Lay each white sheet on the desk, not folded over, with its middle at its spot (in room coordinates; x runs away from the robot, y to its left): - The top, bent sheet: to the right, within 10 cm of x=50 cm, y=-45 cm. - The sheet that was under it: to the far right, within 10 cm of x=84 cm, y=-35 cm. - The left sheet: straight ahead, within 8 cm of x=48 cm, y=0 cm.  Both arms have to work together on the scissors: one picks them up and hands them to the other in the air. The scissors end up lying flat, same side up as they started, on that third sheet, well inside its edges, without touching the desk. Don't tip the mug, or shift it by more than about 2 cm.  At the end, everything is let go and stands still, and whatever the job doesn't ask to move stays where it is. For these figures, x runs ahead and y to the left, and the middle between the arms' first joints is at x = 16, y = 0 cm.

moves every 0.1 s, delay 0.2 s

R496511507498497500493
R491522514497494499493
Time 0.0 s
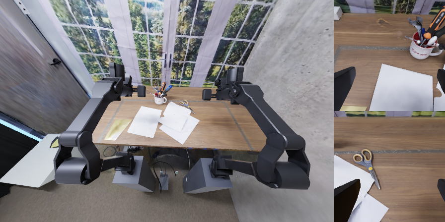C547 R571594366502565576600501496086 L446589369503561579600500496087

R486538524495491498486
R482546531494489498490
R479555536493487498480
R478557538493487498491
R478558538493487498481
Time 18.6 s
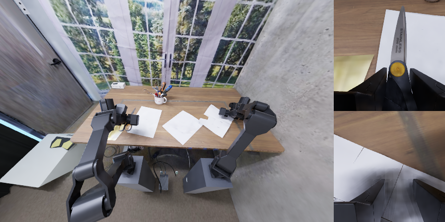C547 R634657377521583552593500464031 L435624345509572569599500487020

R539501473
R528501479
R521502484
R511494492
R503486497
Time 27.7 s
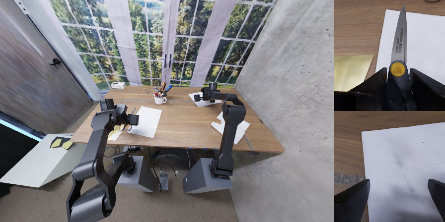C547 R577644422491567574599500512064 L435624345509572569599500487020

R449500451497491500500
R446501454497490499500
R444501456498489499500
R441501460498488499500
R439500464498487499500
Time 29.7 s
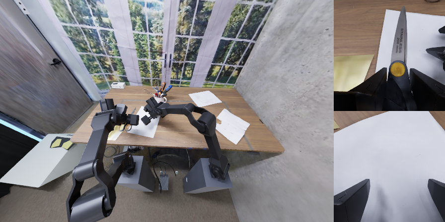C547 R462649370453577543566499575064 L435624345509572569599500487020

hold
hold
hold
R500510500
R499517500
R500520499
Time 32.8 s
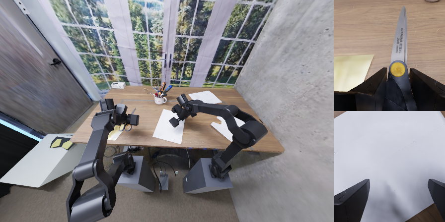C547 R516645357471590532572499569065 L435624345509572569599500487020

hold
R512494498501503501500 L513502502500503500490
R523487498502507502500 L525505505500506500490
R540478496504513503500 L543510508499510500490
R550472494505517503500 L554512510499512500490
R559467494506520504500 L565514512499513500490
R562465494507522504500 L567514513500512500490
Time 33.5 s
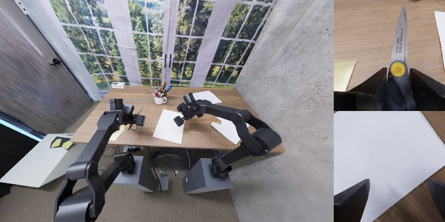C547 R524640356472589537578499562065 L445625347514572568598501479020

R563464493508524503500 L569515513500510500490
R562465492508525503500 L568514513500508500490
R559466493508525503500 L568514513500506500490
R557467493507525502500 L567514513500504500490
R544473495506519501500 L559521512501501500490
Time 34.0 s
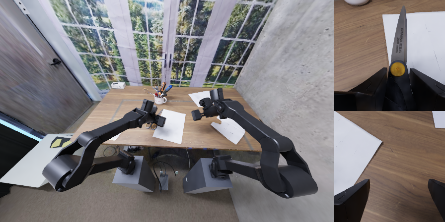C547 R558621353488581558597498523065 L482633353528573563591501459020

R534480496505515501500 L552527511
R517490498503508500500 L535527507501499499490
R506497499 L523522505501498499490
L510511503
L502505501
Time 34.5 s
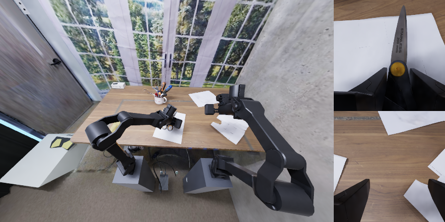C547 R575611351503575566600499497065 L507645358529572563590501457020

hold
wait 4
L500511499
L501520498
L501521498
L500516499
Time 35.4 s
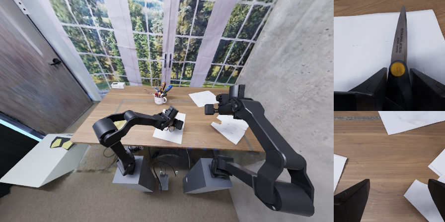C547 R575611351503575566600499497065 L508649358529572564591501458020

L500512499
L500509500
L500505500
hold
hold
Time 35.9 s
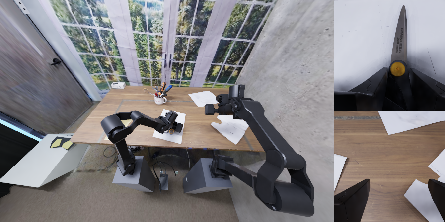C547 R575611351503575566600499497065 L508656358529571564591501458020

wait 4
L500500500499500501525
L500501500499500501525
L500500500500500500523
hold
hold
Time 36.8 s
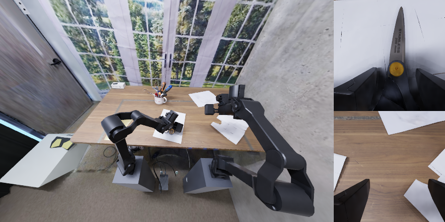C547 R575611351503575566600499497065 L509656358529572564591501458043

hold
hold
L500491499499501500500
L499483498499502500500
L496469494499503500500
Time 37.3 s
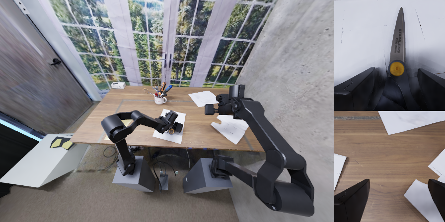C547 R575611351503575566600499497065 L508656357529572563591501458045

L492459490499504501500
L485453481498505501500
L479451474498506501500
L479454473498506501500
L481458476498505501500
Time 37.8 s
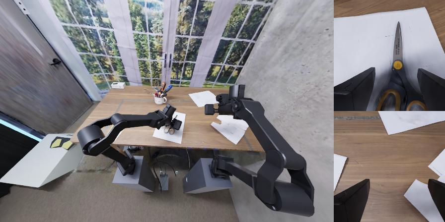C547 R575611351503575566600499497065 L505641353530574560589501453045

L486468482498504501500
L490476487
L495487494
L498494498
hold
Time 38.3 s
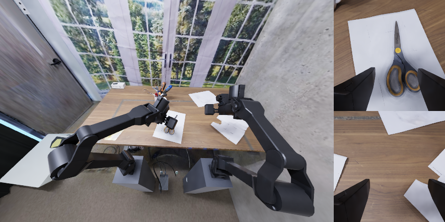C547 R575611351503575566600499497065 L496622342533577554585501447045

hold
hold
hold
hold
hold
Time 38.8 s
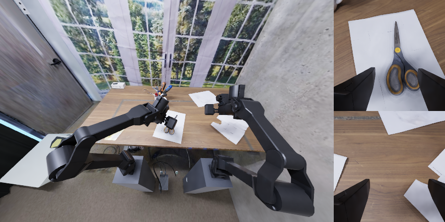C547 R575611351503575566600499497065 L495622342533577554584501447045

hold
hold
hold
hold
hold
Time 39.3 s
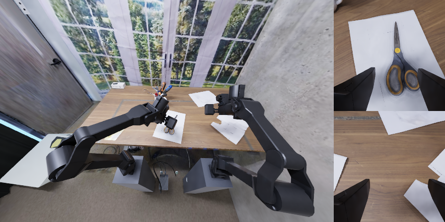C547 R575611351503575566600499497065 L495621342534577555584501446045

hold
hold
hold
hold
hold
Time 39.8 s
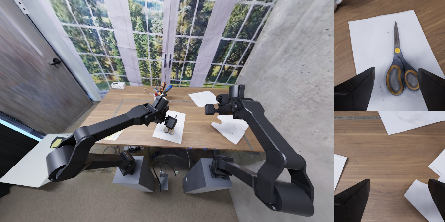C547 R575611351503575566600499497065 L495621342534577555584501446045

done
